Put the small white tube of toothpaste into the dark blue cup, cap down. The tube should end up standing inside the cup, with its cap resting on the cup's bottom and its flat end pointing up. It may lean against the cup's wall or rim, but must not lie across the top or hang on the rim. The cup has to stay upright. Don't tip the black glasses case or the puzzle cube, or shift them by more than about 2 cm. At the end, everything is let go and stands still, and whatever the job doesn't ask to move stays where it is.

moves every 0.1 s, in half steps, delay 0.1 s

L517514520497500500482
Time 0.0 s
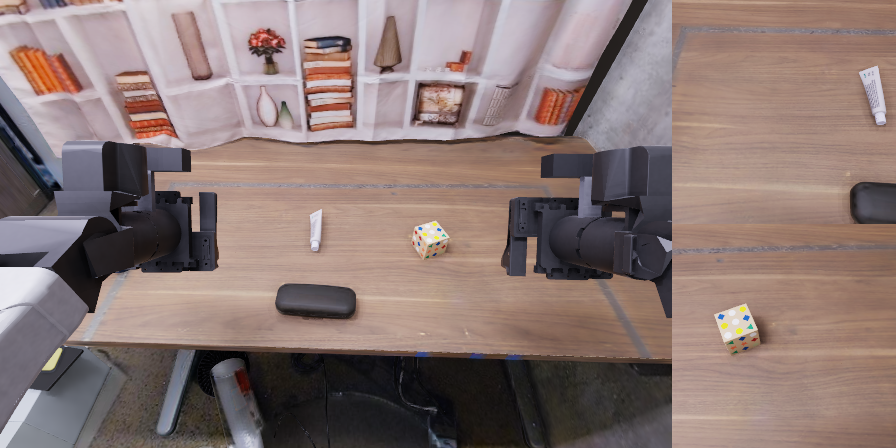C546 R569607331503569572600500496074 L443605334499566575600501500073

L534528540494500500482
L560556574487498499494
L575582593480496498508
L583596603477492499500
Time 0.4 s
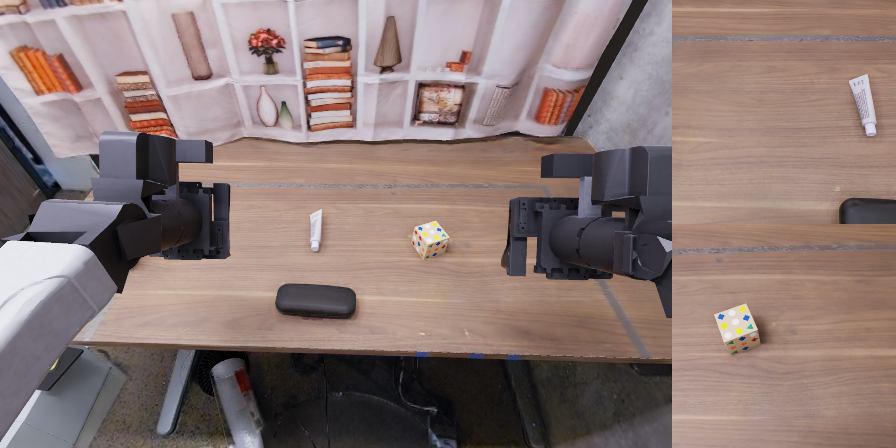C546 R569607331503569572600500496074 L450608342501567575600501498057

L583594603477490499500
L583586605480488498500
L583584608482488500500
L584590604482490500500
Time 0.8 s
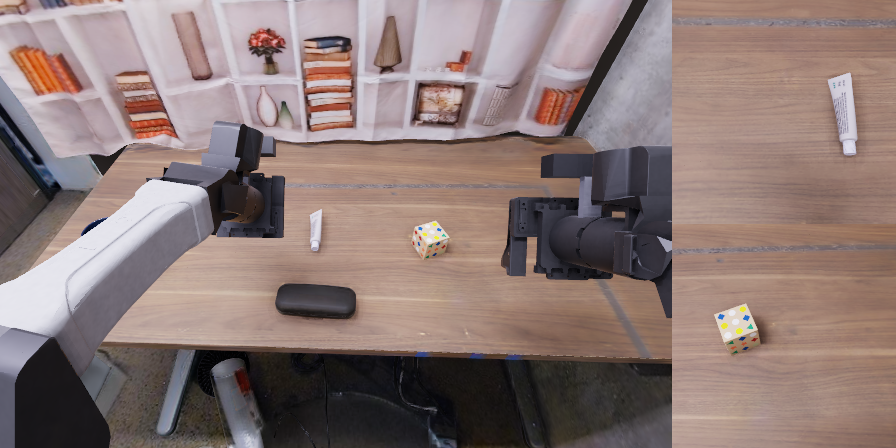C546 R569607331503569572600500496074 L465621361501574567600500499057

L584596598479490500500
L575592587480492501500
L567586578483492501500
L552570559486494501500
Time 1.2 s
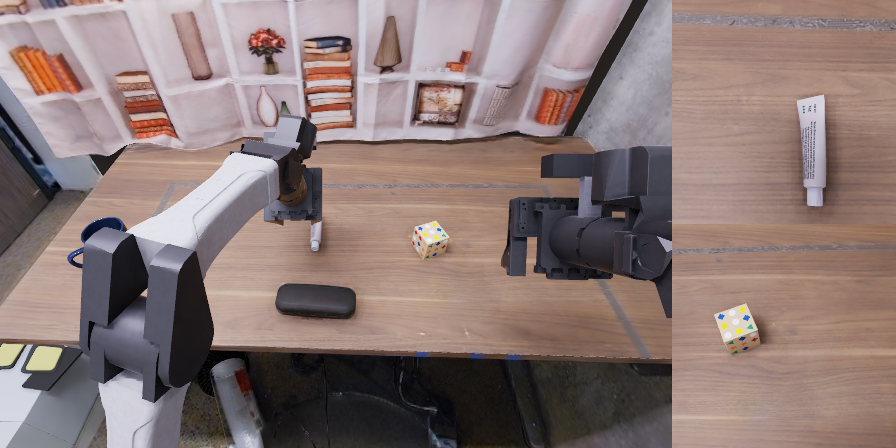C546 R569607331503569572600500496074 L478632378499580560600500501057

L540560546489494501500
L523546523492496501500
L512540508493496502500
L504536496492498503500
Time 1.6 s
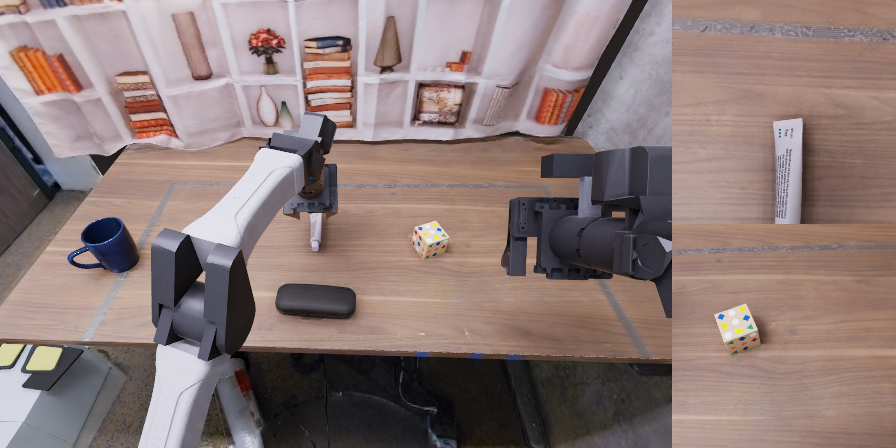C546 R569607331503569572600500496074 L484637386499581558600499503057

L504538496492498503500
L504544493490498505500
L502546491489498504500
L502542491489500504500
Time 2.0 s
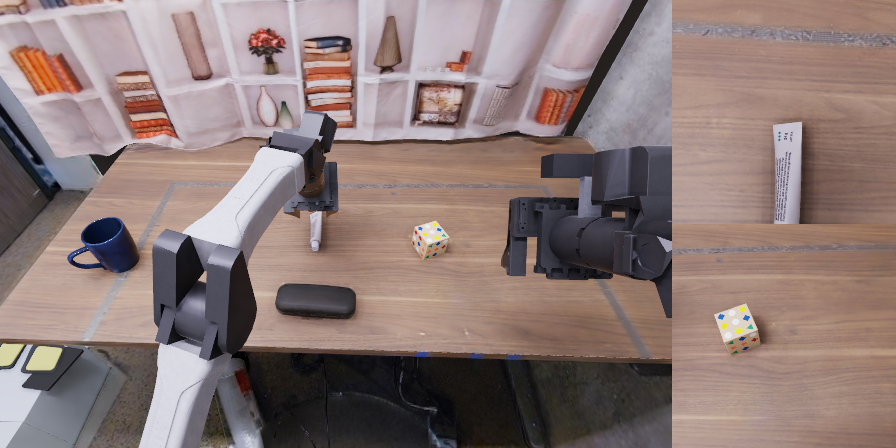C546 R569607331503569572600500496074 L485637386498581558600499504057

L501526496493500502500
L500506500
L500490503
L501488501
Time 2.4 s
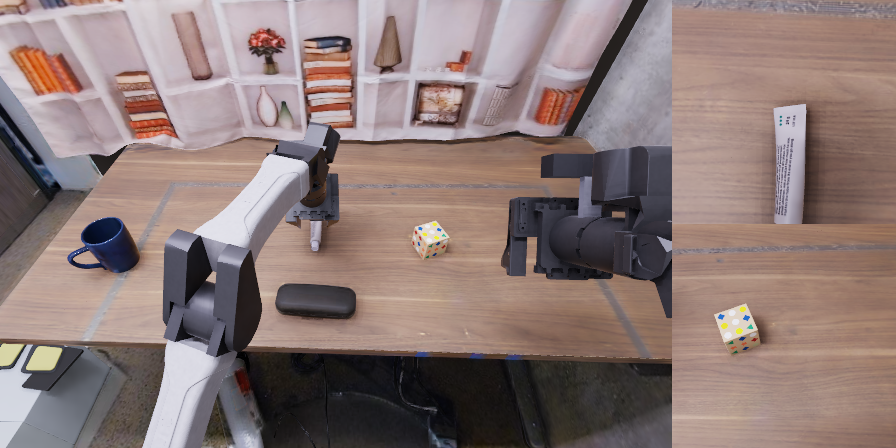C546 R569607331503569572600500496074 L485643385497584554600501504057

L501490501
L500494500
L500494500
L500494500
L500494500
L500494500
L500494500
L500494500
L500494500
L500494500
L500494500
L500494500
L500494500
L500494500
L502518513
L503542527
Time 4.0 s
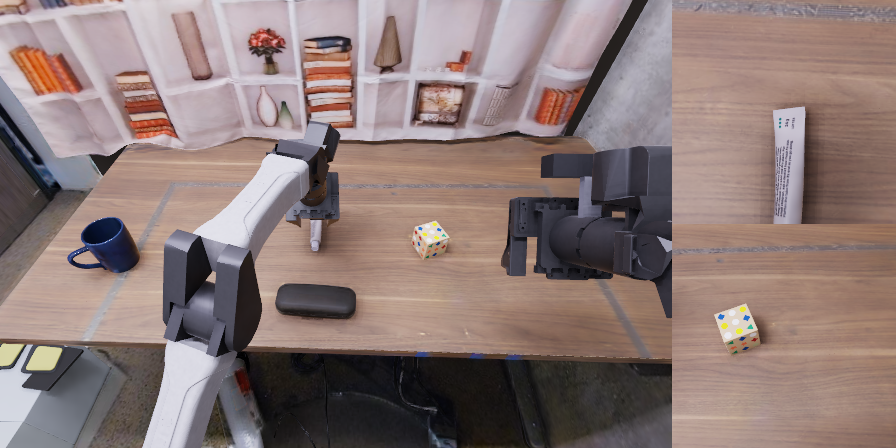C546 R569607331503569572600500496074 L485642385497584555600501504057

L504572538
L501610541
L496626526489502504500
L495618514489502504500
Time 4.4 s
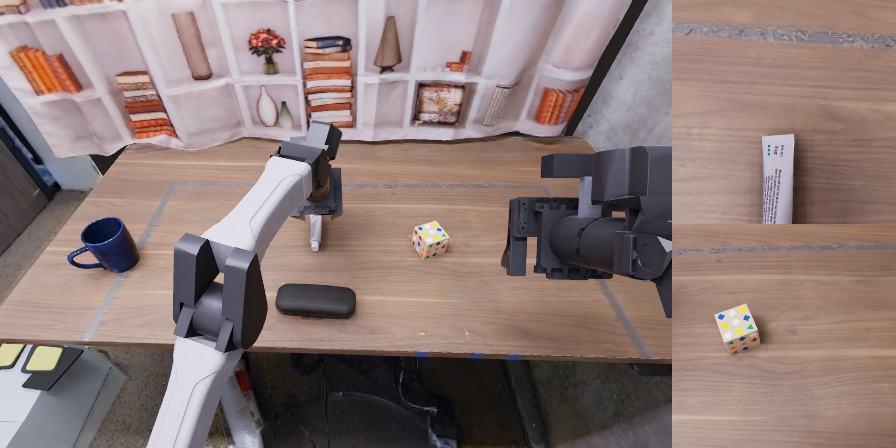C546 R569607331503569572600500496074 L487645391499581559600499504057

L494584510492502503500
L489564504492500503500
L487562499492500503500
L489558501492502503500
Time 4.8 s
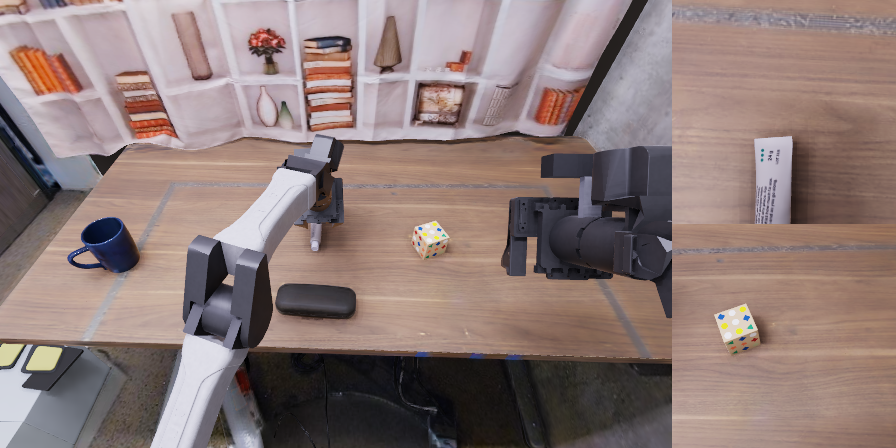C546 R569607331503569572600500496074 L487652393498581558600499504057

L489554498492502503500
L487556494489502504500
L487556494489500504500
L487556494489500504500
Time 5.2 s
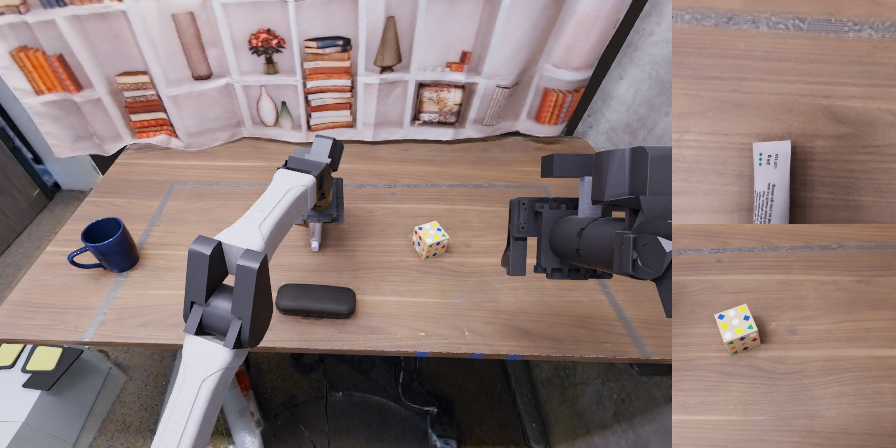C546 R569607331503569572600500496074 L488652394499581559600499503057

L486552495489500504500
L487536497493500502500
L493514499
L497496500
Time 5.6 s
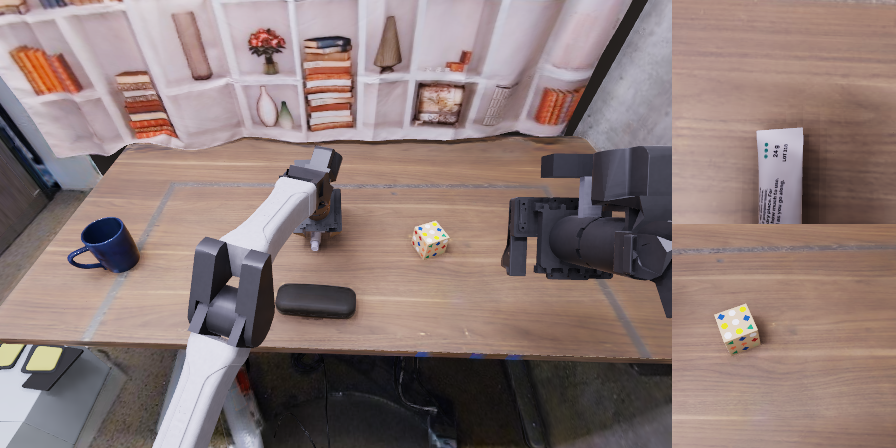C546 R569607331503569572600500496074 L486659393497584555600501503057

L500496500
L500496500
L500496500
L500496500
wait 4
L499496499500500500460
L499496499500500500460
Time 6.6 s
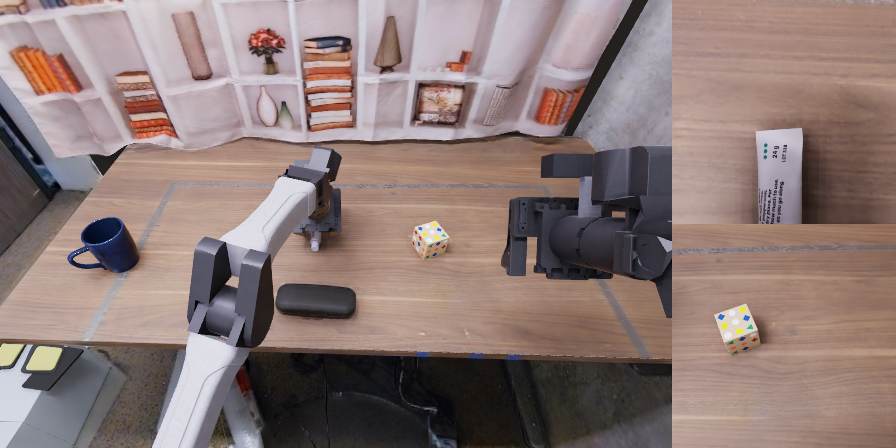C546 R569607331503569572600500496074 L486659393498583555600500503049

L498496496499500501460
L500498497500500500477
L500496497500500500477
L500496497499500501477
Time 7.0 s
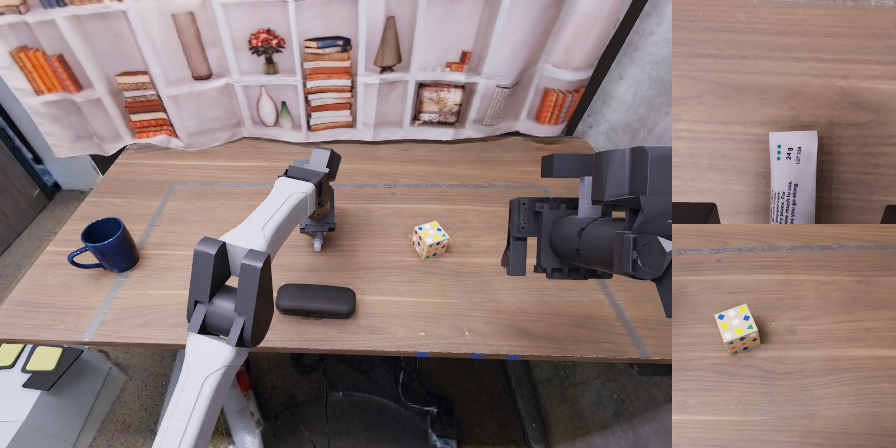C546 R569607331503569572600500496074 L486660393498583555600500503024

L494478489500492500490
L486458482500482500490
L458424447500462500490
L437392423506446500490
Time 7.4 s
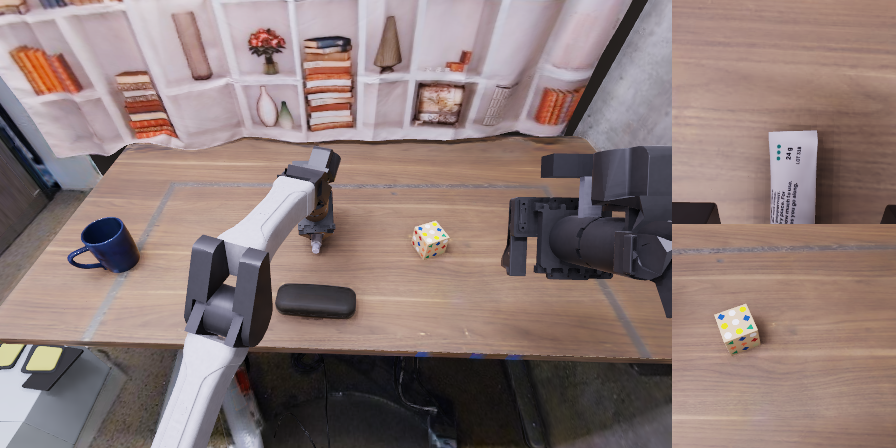C546 R569607331503569572600500496074 L484659389495585552600502506024

L419370407511436499490
L409358409520430499490
L399378403520426499490
L393406395518424500490
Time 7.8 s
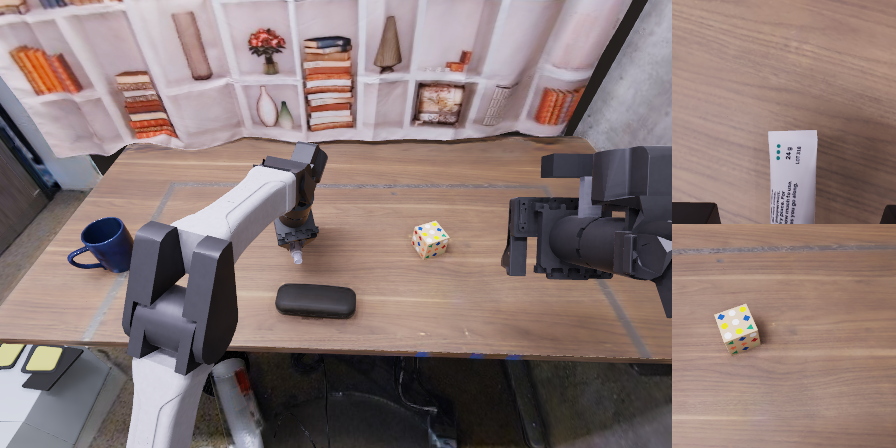C546 R569607331503569572600500496074 L472645371479586546594505534024

L391446388514424499490
L394472385513424501490
L401516394513428501490
L412550406514432502490
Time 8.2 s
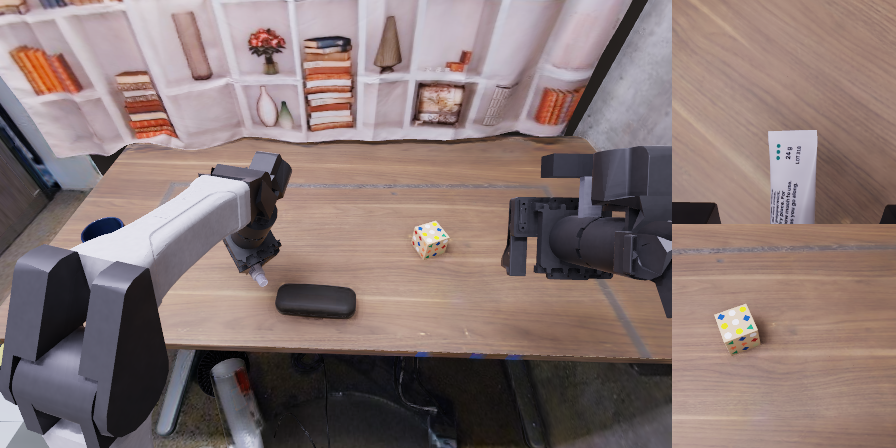C546 R569607331503569572600500496074 L454638349462585536576507565024

L438574440516446500490
L460580467513460501490
L481560494513474501490
L490544505513482501490
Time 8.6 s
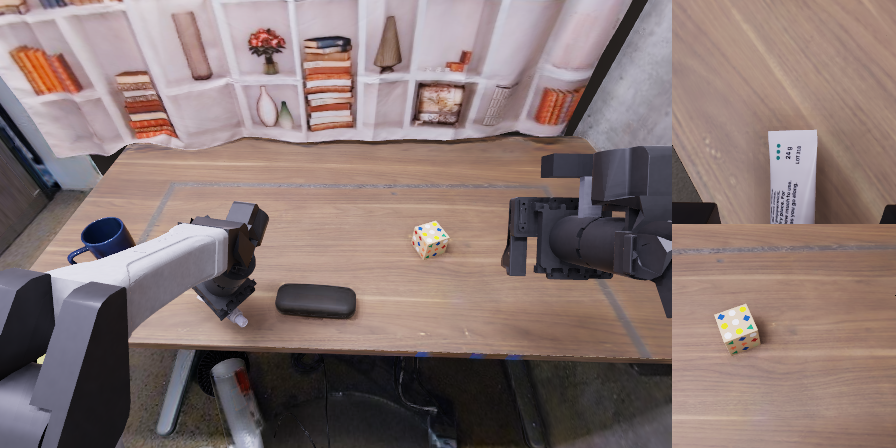C546 R569607331503569572600500496074 L444652336453584527557506582024

L495530512510488501490
L493526507504490501490
L495518509503494503490
L495514509503494503490
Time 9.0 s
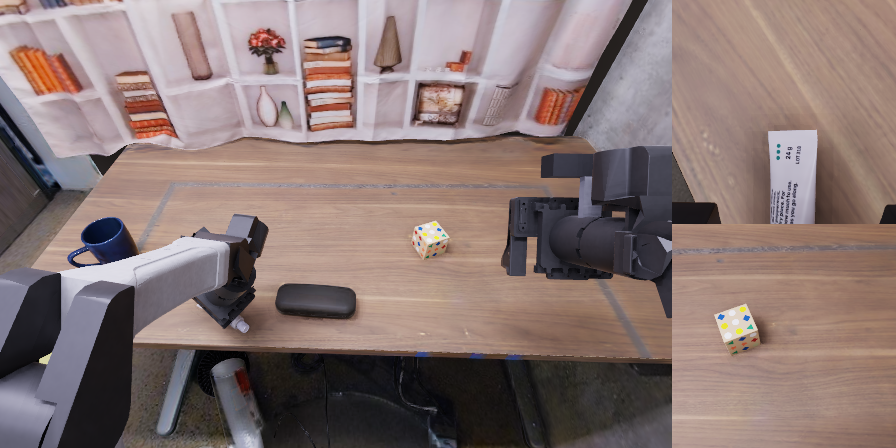C546 R569607331503569572600500496074 L444656336452583528553502585024

L496512507
L496510507
L496510510
L496508510
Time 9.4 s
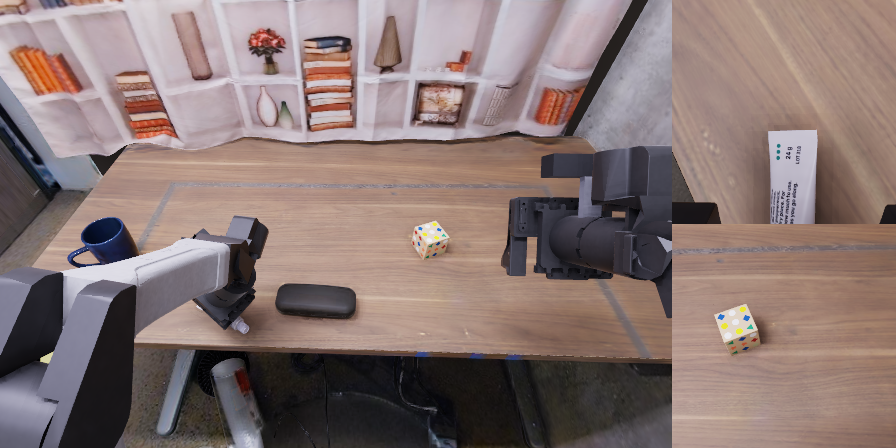C546 R569607331503569572600500496074 L444657336452583528553502585024

L496506507
L499500507
L499498507
L500498506
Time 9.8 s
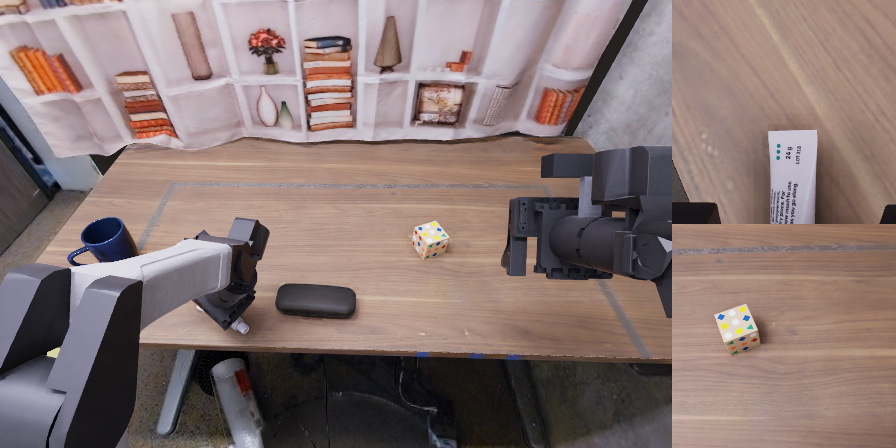C546 R569607331503569572600500496074 L443658336451583527551503586024

L500498506
L502498504
L502496504
L502496504
L502496504
L502496504
L502496504
L502496504
L502496504
L502496504
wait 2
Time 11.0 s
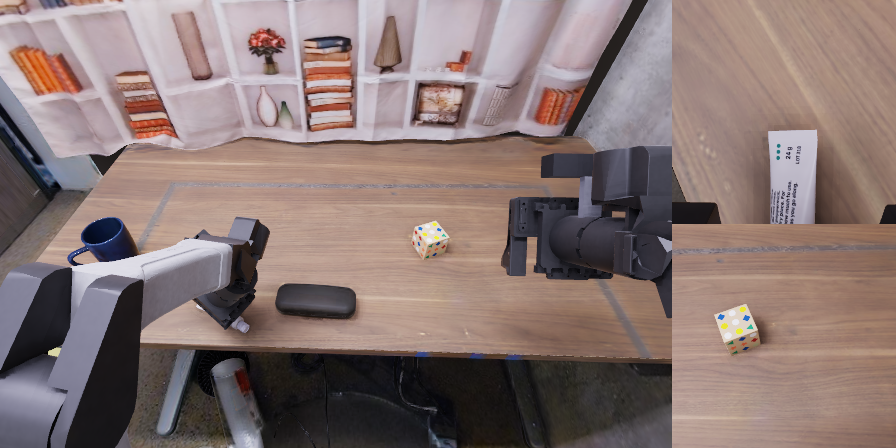C546 R569607331503569572600500496074 L443658337450582528551502586024

hold
hold
L500500500499500501527
L500500500500500500527
L500502497499500501525
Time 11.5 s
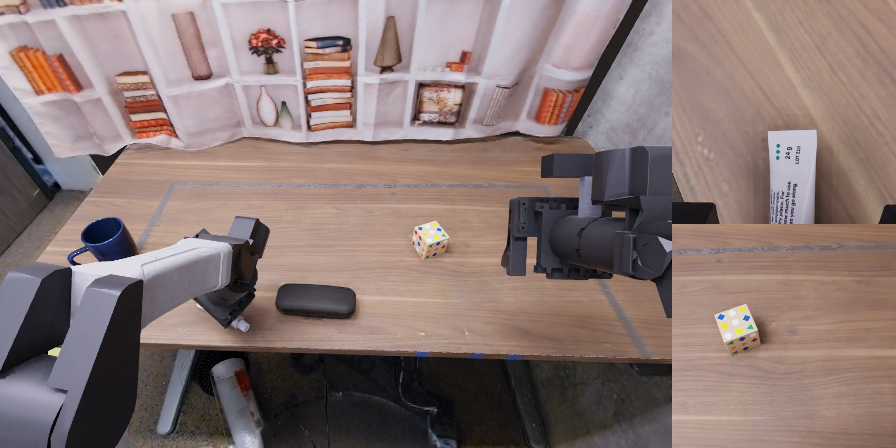C546 R569607331503569572600500496074 L443657337450582528551502586035

L500504494497500500505
L498502496
L500502494
L500502497
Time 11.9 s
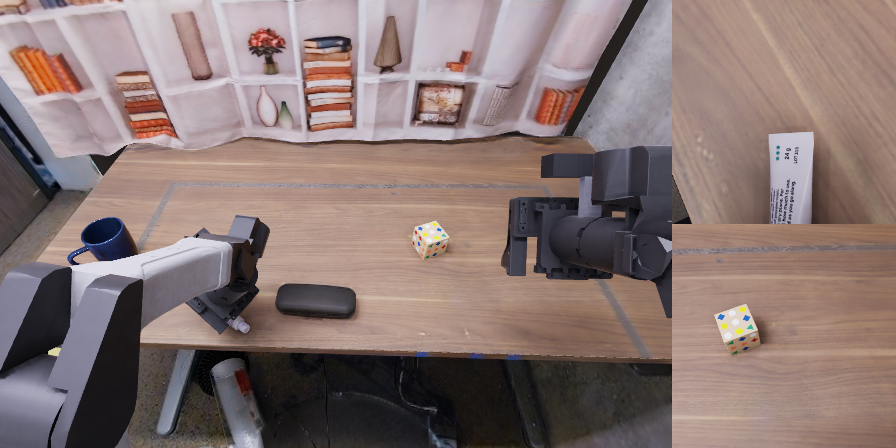C546 R569607331503569572600500496074 L443657337450582528551502586051

hold
L500498500494502489500
L499494501487502481500
L496492510481502464500
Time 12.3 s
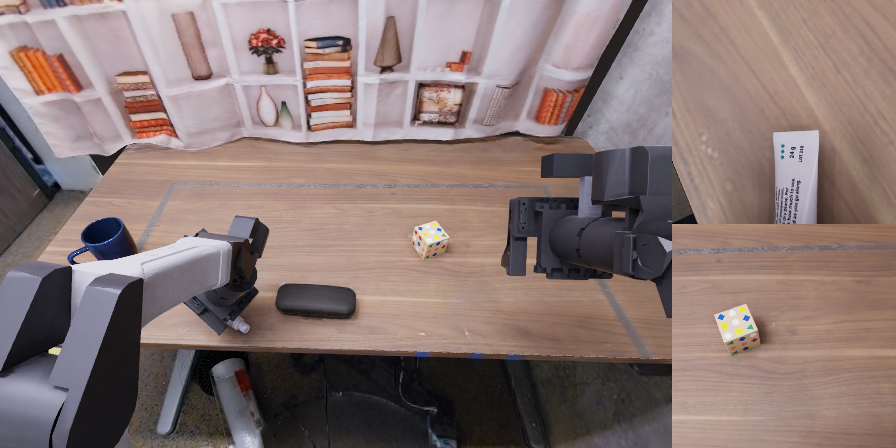C546 R569607331503569572600500496074 L443657336451584525551503586051

L498492514476504452500
L500496516472506441500
L504500517471508437500
L508502521470510434500
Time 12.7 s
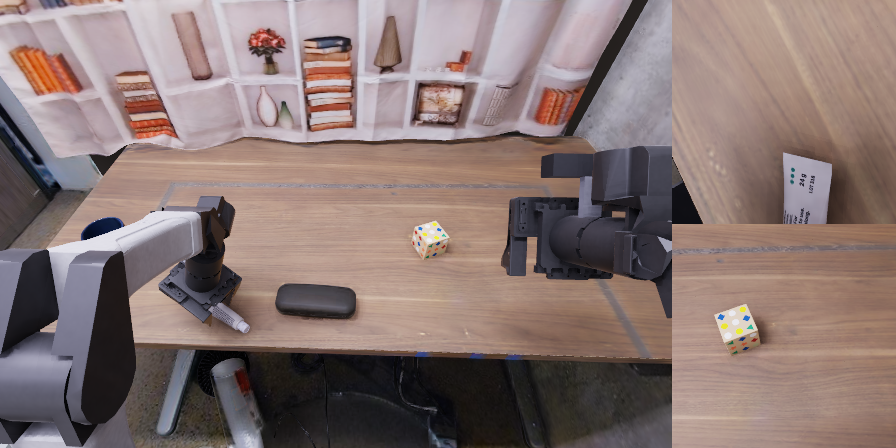C546 R569607331503569572600500496074 L438656338469595510547506588051

L510504522473510434500
L509504526477510432500
L507504525477508432500
L509506524484508440500
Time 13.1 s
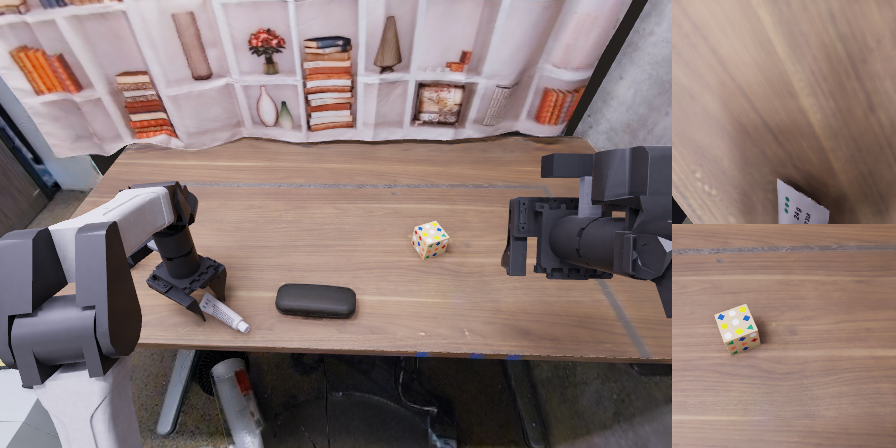C546 R569607331503569572600500496074 L435657341499600490548509587051

L510508522488506447500
L515506516493506459500
L515504513498506469500
L513500509502506480500
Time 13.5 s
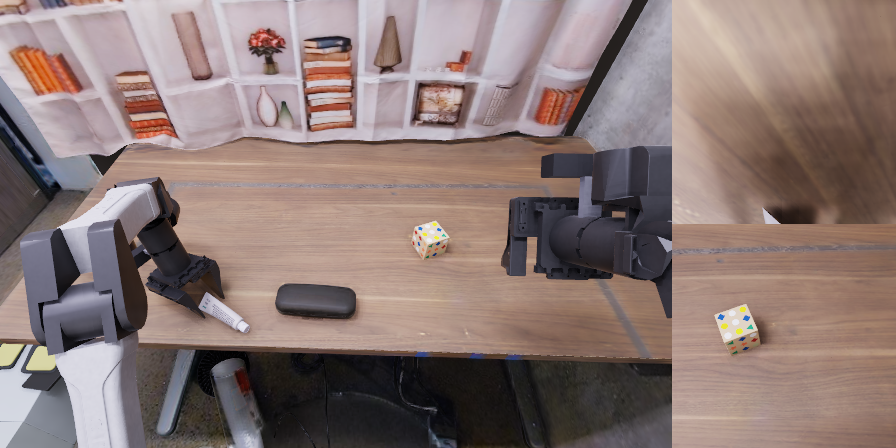C546 R569607331503569572600500496074 L435659343522595480550507586051

L510498506503504487500
L507498504504502490500
L506498502502502491500
L504498501502502494500
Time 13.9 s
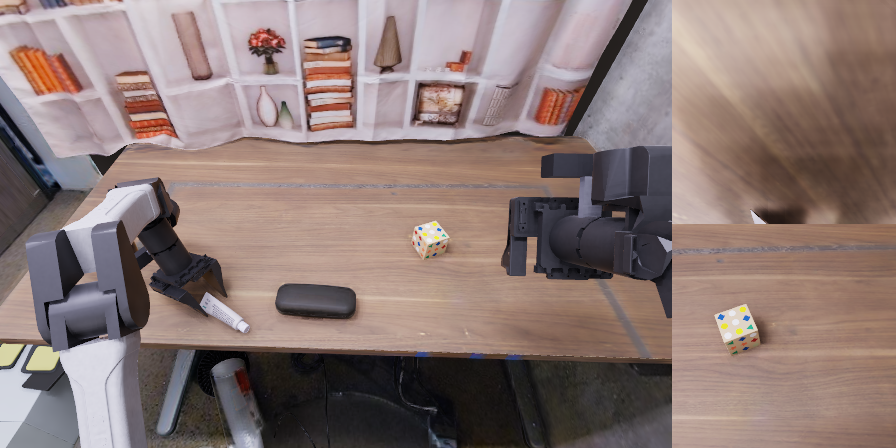C546 R569607331503569572600500496074 L436659344527594480551504586051

hold
hold
hold
hold
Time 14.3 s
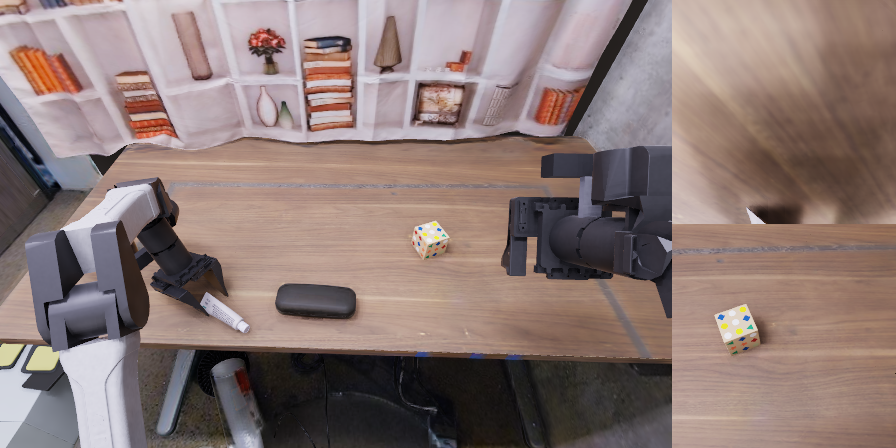C546 R569607331503569572600500496074 L437658344528594480552502585051

hold
hold
L499502499500500500460
L499502499500500500460
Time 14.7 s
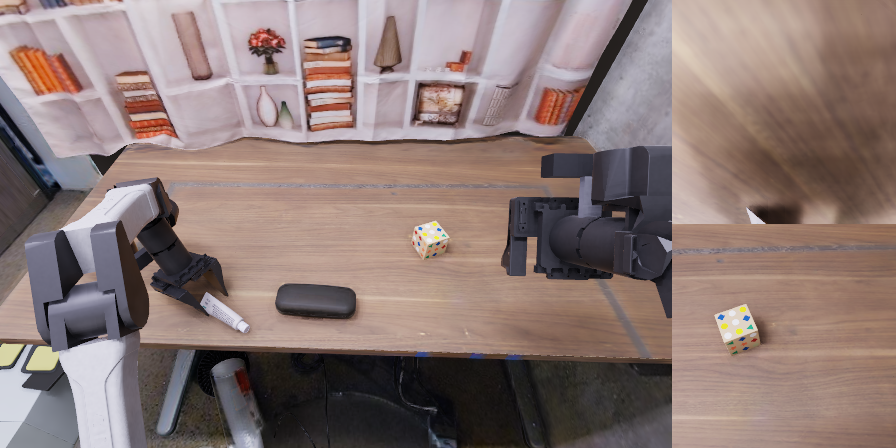C546 R569607331503569572600500496074 L437658344529594480552502585043

L499502499500500500465
L499504501500500500485
L501506501499500501488
L501506501500500503488
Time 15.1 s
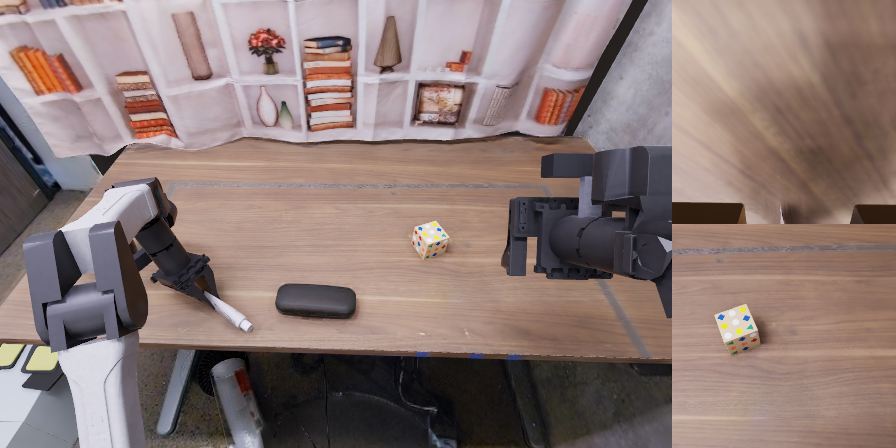C546 R569607331503569572600500496074 L436658343530593480552502586013

L500504500499500501488
L500504500
L500504500
L495486503505498510490
L488466505510496516490
L463428515519490533490
L436390524529486549490
L415360529533484559490
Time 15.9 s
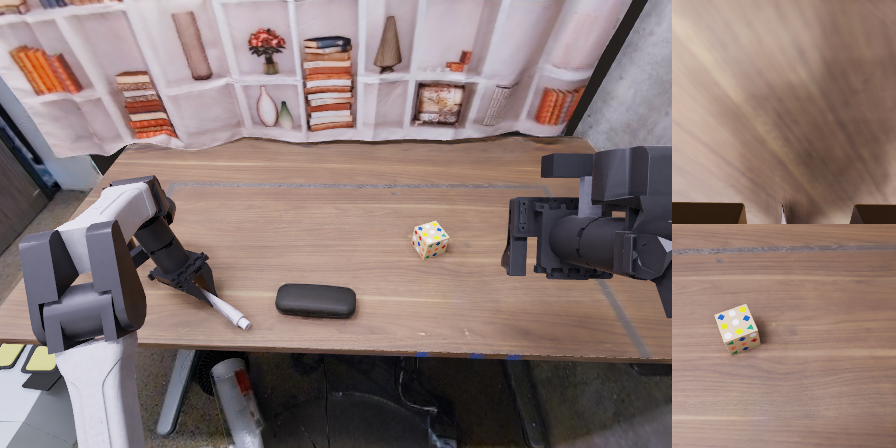C546 R569607331503569572600500496074 L434656345523596483550503586012

L405342539539482561490
L395340543542480564490
L390346534538478563490
L384352528536478561490
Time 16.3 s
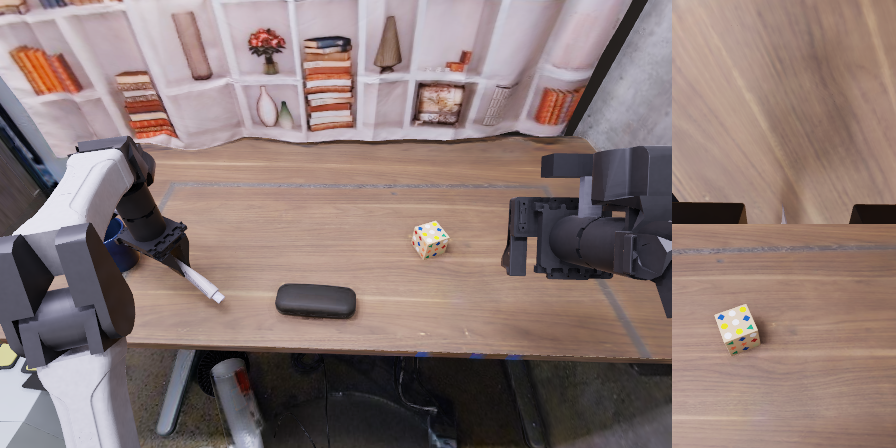C546 R569607331503569572600500496074 L421640353494600502545500589012

L381354526536478561490
L379354522536478561490
L381356520538478563490
L381362520538478563490
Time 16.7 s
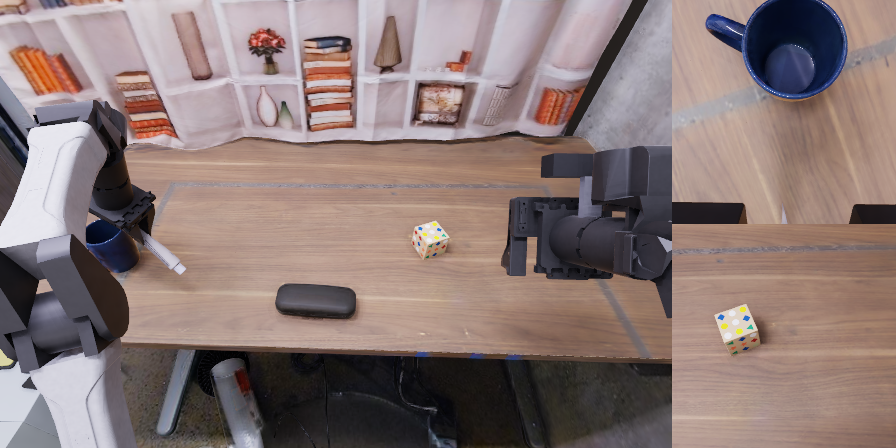C546 R569607331503569572600500496074 L404624361465592517537497593012

L383364514536478561490
L387362510536480561490
L390362504535480563490
L407384485528482556490
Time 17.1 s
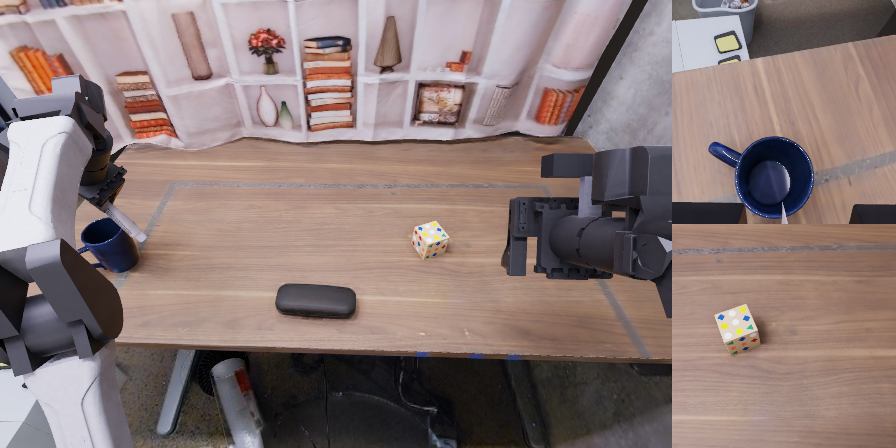C546 R569607331503569572600500496074 L386612371437571531531486594012

L423416472519482548490
L448454462508486536490
L465476461502488528490
L480476459498492517490
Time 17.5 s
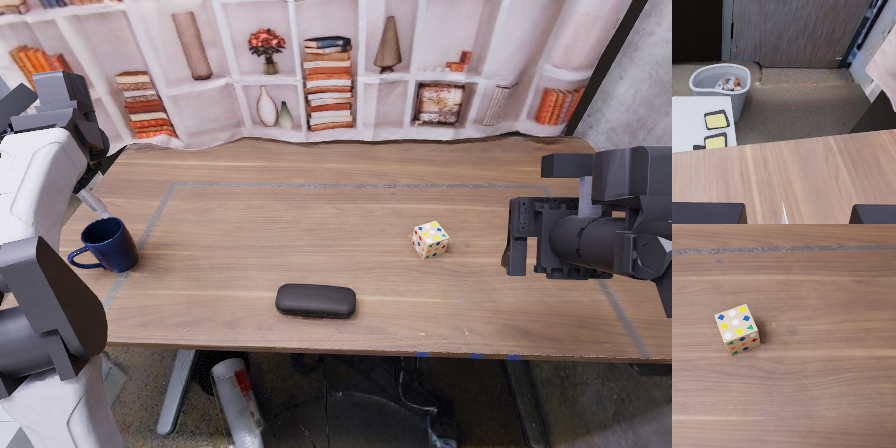C546 R569607331503569572600500496074 L375606375420548535528479594012

L492462461499494510490
L496446465503496508490
L497436470507496507490
L498438472506498505490
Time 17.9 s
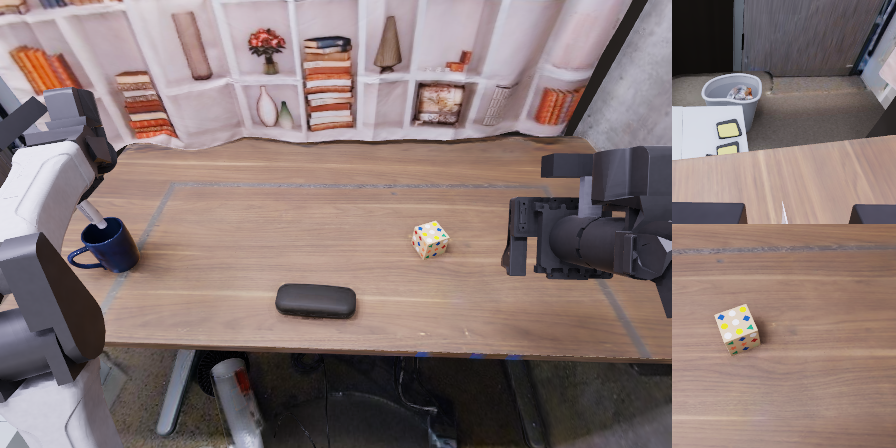C546 R569607331503569572600500496074 L373609373417546532527484595012

L500442473506498505490
L500448476506498505490
L499464480
L498488490
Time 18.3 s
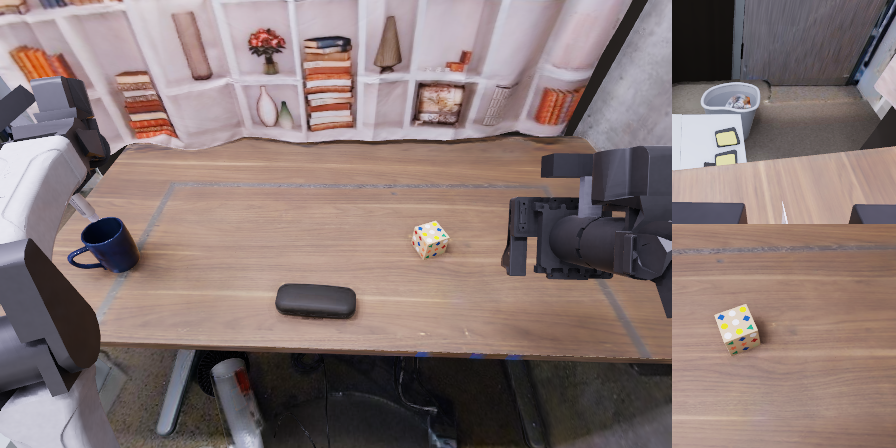C546 R569607331503569572600500496074 L373602371416543533527481594012

L497510497
L499518501
L500516503
L500514503
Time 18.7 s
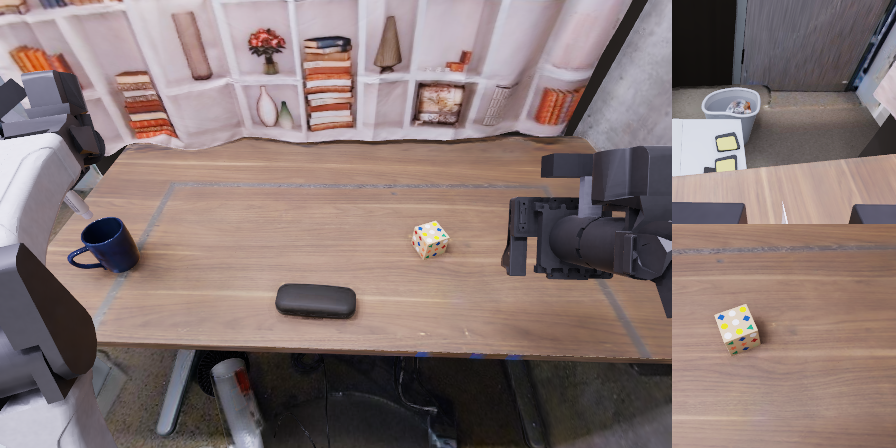C546 R569607331503569572600500496074 L373600370415542533527481594012

L500514503
L500512503
L499508504
L499508504
